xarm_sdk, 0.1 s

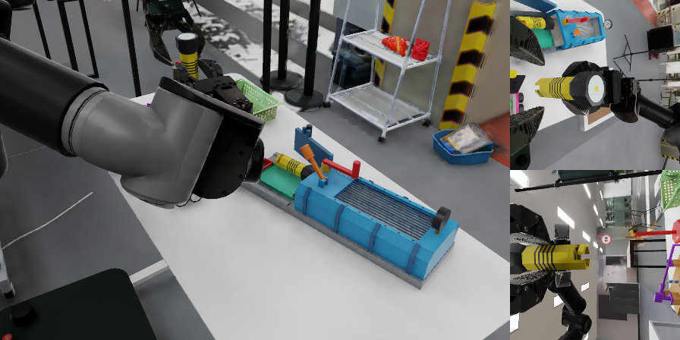R 412 29 318, 6 99 8, -100 6 1, 33. L 418 70 304, -7 -86 -50, -100 8 0, 58. Camera 63 -853 722, 40 70 -59, 87 -50 0
right.set_servo_cartesian([412.2, 28.7, 318.0, 6.6, 85.1, 93.0])
right.set_gripper_position(299)
left.set_servo_cartesian([418.2, 70.0, 304.1, -179.8, -59.9, -94.7])
left.set_gripper_position(524)

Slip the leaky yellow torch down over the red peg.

right.set_servo_cartesian([412.4, 28.7, 317.7, 6.8, 85.1, 93.2])
right.set_gripper_position(0)
left.set_servo_cartesian([414.0, 49.2, 293.9, -179.2, -60.4, -95.8])
